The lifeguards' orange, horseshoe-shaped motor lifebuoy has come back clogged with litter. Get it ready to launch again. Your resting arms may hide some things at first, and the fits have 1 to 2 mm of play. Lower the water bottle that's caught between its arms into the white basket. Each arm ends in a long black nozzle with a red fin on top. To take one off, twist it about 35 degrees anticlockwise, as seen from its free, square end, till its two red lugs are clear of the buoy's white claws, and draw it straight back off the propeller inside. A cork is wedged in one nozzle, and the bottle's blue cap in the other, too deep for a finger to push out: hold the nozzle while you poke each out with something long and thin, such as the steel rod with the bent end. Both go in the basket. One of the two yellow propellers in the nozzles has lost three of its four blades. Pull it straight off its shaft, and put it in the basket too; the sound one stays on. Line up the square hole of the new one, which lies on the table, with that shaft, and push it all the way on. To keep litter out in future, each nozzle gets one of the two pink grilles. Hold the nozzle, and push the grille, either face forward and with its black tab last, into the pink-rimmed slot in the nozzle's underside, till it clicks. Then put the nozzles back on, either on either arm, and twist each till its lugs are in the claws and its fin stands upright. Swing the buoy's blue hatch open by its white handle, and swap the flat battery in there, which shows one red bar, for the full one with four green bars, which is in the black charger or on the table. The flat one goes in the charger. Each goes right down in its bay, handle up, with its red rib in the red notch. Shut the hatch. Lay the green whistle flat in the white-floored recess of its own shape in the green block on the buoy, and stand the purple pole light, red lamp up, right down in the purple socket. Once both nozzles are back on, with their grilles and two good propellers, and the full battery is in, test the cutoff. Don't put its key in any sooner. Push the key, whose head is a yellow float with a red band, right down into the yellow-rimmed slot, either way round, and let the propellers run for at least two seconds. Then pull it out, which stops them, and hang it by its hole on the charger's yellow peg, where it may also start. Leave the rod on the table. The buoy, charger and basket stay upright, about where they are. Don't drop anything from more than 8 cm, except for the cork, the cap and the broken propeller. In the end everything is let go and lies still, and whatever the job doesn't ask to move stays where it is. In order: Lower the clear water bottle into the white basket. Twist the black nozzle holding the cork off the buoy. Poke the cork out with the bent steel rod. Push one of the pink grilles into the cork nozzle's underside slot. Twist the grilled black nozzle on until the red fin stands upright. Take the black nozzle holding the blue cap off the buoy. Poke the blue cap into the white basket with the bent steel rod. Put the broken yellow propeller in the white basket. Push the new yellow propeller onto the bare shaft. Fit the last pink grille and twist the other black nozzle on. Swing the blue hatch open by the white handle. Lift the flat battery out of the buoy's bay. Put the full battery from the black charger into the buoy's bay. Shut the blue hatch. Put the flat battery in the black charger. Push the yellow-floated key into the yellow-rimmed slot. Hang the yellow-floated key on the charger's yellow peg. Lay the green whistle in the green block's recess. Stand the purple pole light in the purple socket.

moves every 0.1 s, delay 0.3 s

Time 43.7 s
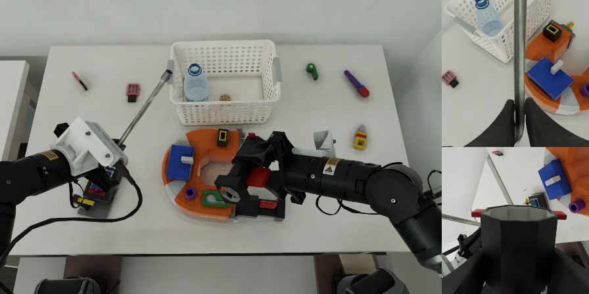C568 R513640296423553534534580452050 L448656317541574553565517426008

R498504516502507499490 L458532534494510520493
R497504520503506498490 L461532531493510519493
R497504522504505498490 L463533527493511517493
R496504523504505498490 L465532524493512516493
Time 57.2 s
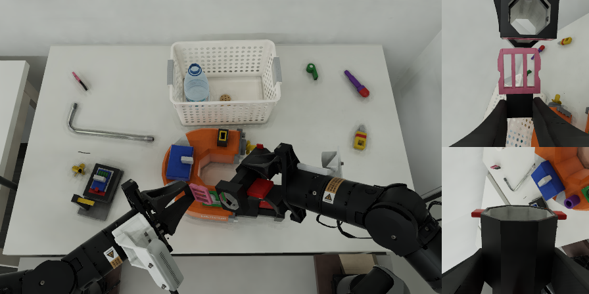C568 R514641295427554541528579446050 L487644290572520566531576443021

L500500502
hold
hold
hold
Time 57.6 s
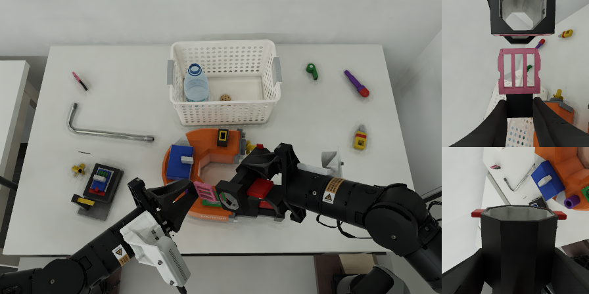C568 R514641295427554541528579446050 L488645291571522567529578444021

hold
L502502500
L504504501499501500490
L506502499
L509499497
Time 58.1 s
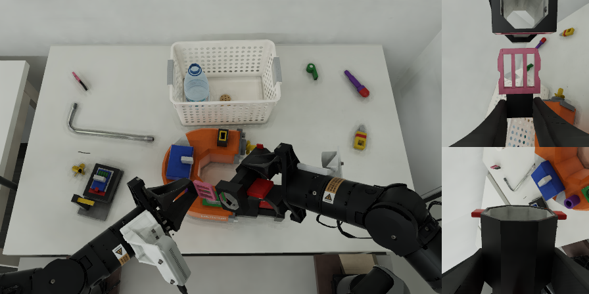C568 R514641295427554541528579446050 L488645291570521568529578445021

L507498497
L503498498
hold
hold
